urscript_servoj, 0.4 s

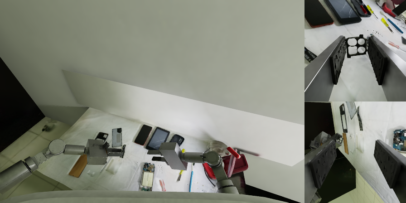R joints 108 -93 -96 -72 58 69 15, 432 -2 144, 26 83 -49, -20 -45 -87, 48. L joints -95 -65 128 -94 -76 44 39, 460 185 116, 22 -84 -50, -81 -44 39, 27. Torso joints 57. Base. Camera 59 -2 904, 73 1 -69, 2 -100 1
servoj([1.8811, -1.6200, -1.6759, -1.2495, 1.0120, 1.2030, 0.2613]) # right
rq_move(124) # right
servoj([-1.6651, -1.1290, 2.2280, -1.6462, -1.3282, 0.7669, 0.6894]) # left
rq_move(182) # left
set_torso([0.057])
set_base([0.000, 0.000, 0.0000])

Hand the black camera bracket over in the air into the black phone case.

servoj([1.8359, -1.6654, -1.6478, -1.0774, 1.2911, 1.1438, -0.0920]) # right
servoj([-1.6959, -1.2152, 2.0813, -1.4142, -1.7010, 1.0166, 1.3069]) # left
rq_move(254) # left
set_base([0.000, 0.000, -0.0003])
